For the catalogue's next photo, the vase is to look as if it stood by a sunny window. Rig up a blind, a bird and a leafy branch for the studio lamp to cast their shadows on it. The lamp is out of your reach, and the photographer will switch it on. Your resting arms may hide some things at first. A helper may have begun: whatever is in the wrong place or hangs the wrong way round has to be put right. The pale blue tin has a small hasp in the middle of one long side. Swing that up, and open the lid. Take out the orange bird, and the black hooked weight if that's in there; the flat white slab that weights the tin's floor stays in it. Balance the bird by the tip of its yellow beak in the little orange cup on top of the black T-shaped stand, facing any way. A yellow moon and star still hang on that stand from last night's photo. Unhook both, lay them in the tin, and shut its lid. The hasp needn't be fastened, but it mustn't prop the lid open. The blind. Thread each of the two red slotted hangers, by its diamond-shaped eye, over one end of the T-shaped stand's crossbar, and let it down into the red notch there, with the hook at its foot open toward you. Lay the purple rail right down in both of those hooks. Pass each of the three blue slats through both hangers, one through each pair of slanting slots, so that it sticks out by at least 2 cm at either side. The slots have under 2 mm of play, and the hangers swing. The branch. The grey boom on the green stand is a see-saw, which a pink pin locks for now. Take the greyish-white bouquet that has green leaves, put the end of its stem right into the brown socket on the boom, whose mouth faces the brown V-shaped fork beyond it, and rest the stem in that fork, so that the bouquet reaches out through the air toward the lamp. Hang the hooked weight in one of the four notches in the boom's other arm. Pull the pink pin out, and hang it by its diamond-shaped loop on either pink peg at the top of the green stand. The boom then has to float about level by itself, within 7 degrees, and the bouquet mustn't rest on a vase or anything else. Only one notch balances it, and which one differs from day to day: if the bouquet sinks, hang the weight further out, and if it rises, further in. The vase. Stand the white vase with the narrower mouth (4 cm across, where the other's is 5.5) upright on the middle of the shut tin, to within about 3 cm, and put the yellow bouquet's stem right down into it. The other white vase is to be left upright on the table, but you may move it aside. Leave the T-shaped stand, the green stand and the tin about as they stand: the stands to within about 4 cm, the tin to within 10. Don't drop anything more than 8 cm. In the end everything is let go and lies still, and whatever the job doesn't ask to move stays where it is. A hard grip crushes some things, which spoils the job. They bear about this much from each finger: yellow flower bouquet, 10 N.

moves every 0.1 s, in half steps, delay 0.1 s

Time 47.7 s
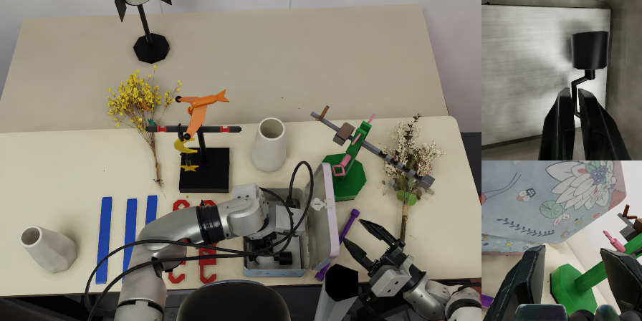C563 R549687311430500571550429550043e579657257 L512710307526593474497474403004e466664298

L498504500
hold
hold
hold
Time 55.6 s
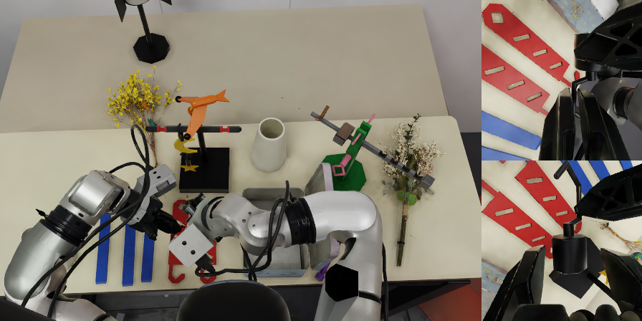C563 R475684315458587525435452558043e539647303 L469688312562578489552449432004e426647281

R502510500
R502508498
R502508498
R502508498498500498460
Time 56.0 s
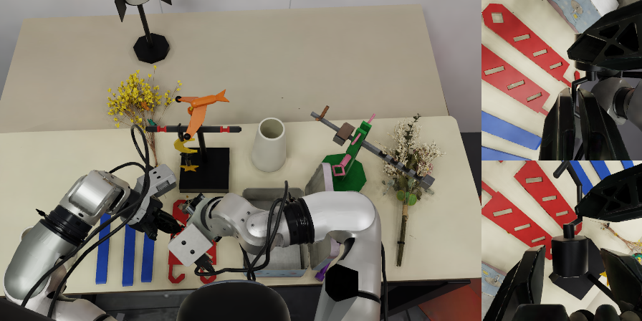C563 R475685315458587525435452558043e539648303 L469688312562578489552449432004e426647281

R502508498498500498460
R500504500500500500473
R498502500500500500475
R500502500500500500475
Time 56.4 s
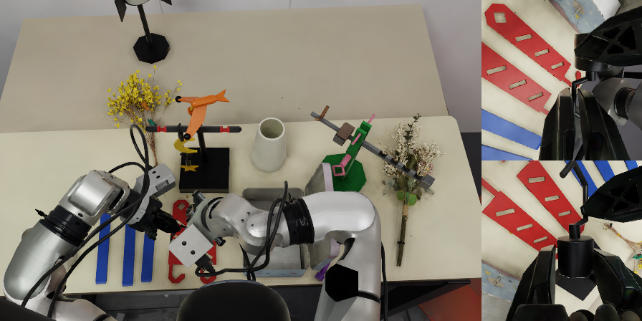C563 R475686315459588525434453559026e539648303 L469688312562578490553449432004e426647281

R500502500500500500475
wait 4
L502498498500502500514
L502498498500502500513
L500500500500500500509
L496504504
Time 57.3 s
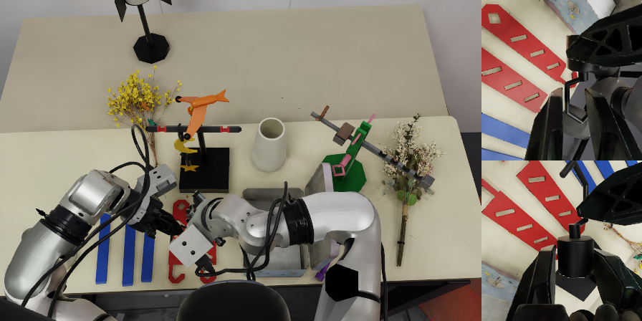C563 R475686315459588525434453559026e539648303 L470688312563577488551448432016e426647281

L496504504
L496502504
hold
hold
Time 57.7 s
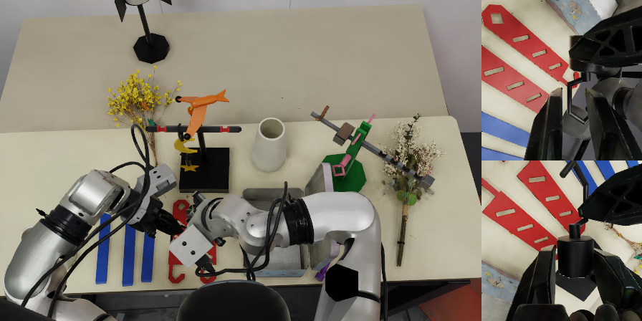C563 R476686315459588525434453559026e539648303 L470688312562577489552449432016e426647281

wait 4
R506488502493506514490 L480478503502500502500
R514478503485512525490 L460456506
R512482499485508521490 L464466506
R508478494485506523490 L470490508509510512500
R510474497483510529490 L473502513517520519500
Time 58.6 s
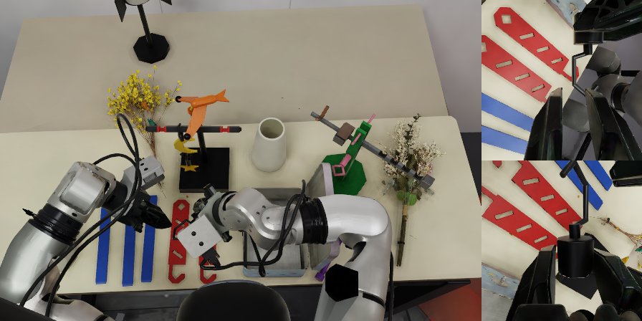C563 R478683316451584522444450566026e545651301 L465682313561578490552451430016e426643279

R520470499480516537490 L473510519527526525500
R516464499482514539490 L477518519527526525500
R518458499482514539490 L481520517527528525508
R518456499482514539490 L485516519529528527508
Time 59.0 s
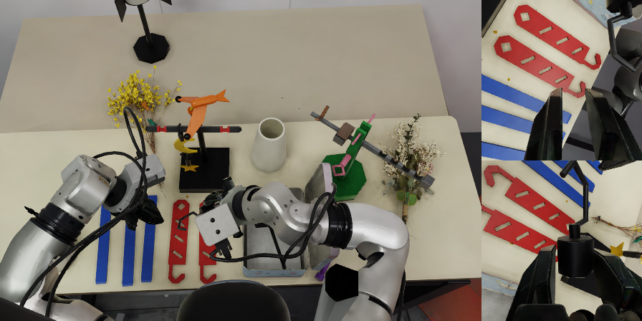C563 R482679318437575520463449577026e553656297 L461683316550587494546468417018e426642279

R522454499484516539490 L485514521529530527500
R524452499484516539490 L487514521527530525500
R528452499486516541490 L489512521527532525500
R530452500486516541490 L491512522527532525500
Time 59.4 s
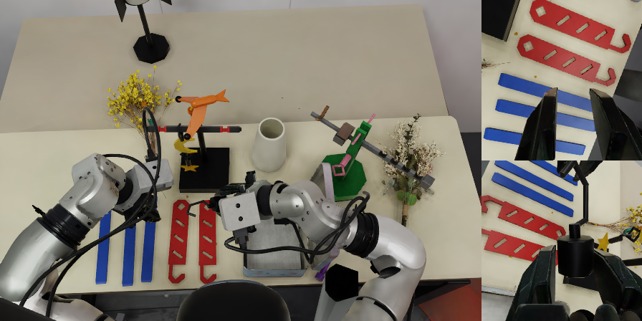C563 R488672319424561521485451586026e560661291 L459685319535594501533489406023e426641280

R532450500486516539490 L493510522527532527500
R532450500486516539490 L493508522525532527500
R534454500486516539490 L495506522525532525500
R536456498486516541490 L495506522525532525500
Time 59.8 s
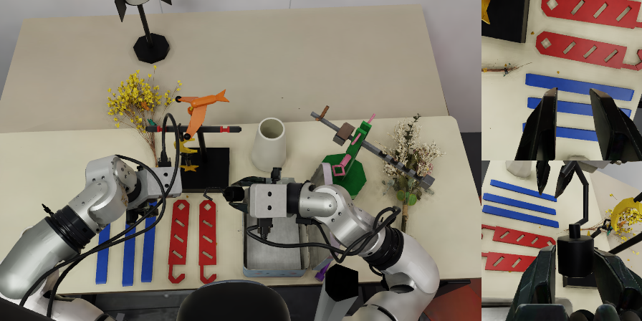C563 R495665320415545527507459591026e565665284 L458686322522597510515507401023e427641280

R538458498486516539490 L499506522525532525500
R540460498484516539490 L501504522525534525500
R542464500484516539490 L501502522523534525500
R544468500484514541490 L501502522523534527500
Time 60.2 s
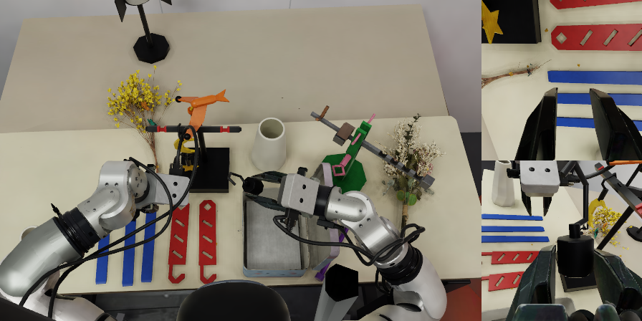C563 R503659322410527535527472592026e569670276 L458687326511597521493522403023e427640281

R552472505484516541490 L503502522523534527500
R558476507484518539490 L505502520523534527500
R566480507486520537490 L507500520523534525500
R570484506486520537490 L507500520523534525500
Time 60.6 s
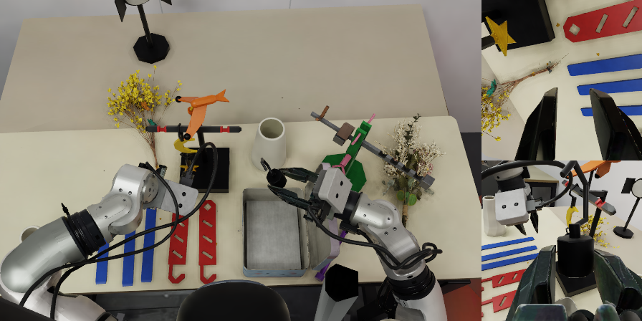C563 R513656324411510545544489589026e569675269 L458687329502595532470531410023e428640282

R574490506488522535490 L507498518523534525500
R576494506490522532490 L509498516521532525500
R558496503493516522490 L507500512515524519500
R556504505497518520490 L507500512513524519500
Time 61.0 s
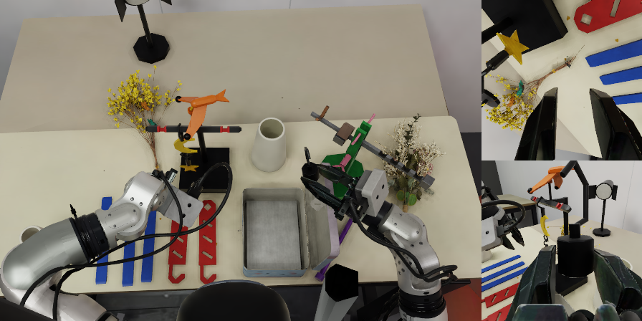C563 R527655326419497559559505581026e568679261 L460687332496590543449536422023e428640282

R560514505497522520490e484522469 L509498512515526519500
R554516505497520516490 L509498510515522517500
R554526509499526510490 L509498510515524519500
R556538511500530508490 L511498513517528521500
